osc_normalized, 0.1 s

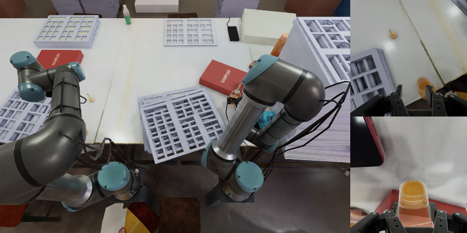R 515 -344 45, 76 -1 -65, 0 100 0, 59. L 351 592 204, 0 0 -100, -51 -86 0, 48. Camera -171 19 984, 51 1 -86, 1 -100 -1

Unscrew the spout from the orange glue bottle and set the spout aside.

[0.001, 0.001, 0.038, 0.000, 0.000, 0.000, 0.54, 0.000, 0.000, 0.000, 0.000, 0.000, 0.000, -0.10]
